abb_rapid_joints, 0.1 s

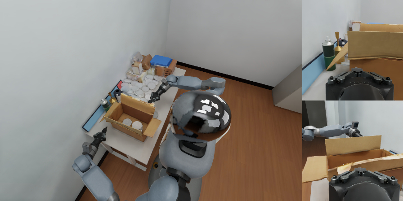R joints -116 23 73 105 57 6 -65, 342 -282 225, 37 88 -31, 92 -39 0, 0. L joints 25 -61 -3 -77 -21 17 65, 563 -1 159, 18 -93 -32, -98 -19 0, 0. Camera 78 240 1071, 24 -55 -80, -92 -40 0
T_ROB_R: MoveAbsJ [-116.2,23.4,72.7,105.3,57.0,6.0,-65.2], vmax, fine, tool0;
T_ROB_R: g_MoveTo 0.0;
T_ROB_L: MoveAbsJ [25.3,-60.7,-2.6,-77.4,-21.1,16.6,65.2], vmax, fine, tool0;
T_ROB_L: g_MoveTo 0.0;

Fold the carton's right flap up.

T_ROB_R: MoveAbsJ [-116.3,23.7,73.4,107.4,56.9,4.7,-64.0], vmax, fine, tool0;
T_ROB_L: MoveAbsJ [23.5,-61.7,-1.6,-73.4,-20.4,14.6,66.4], vmax, fine, tool0;
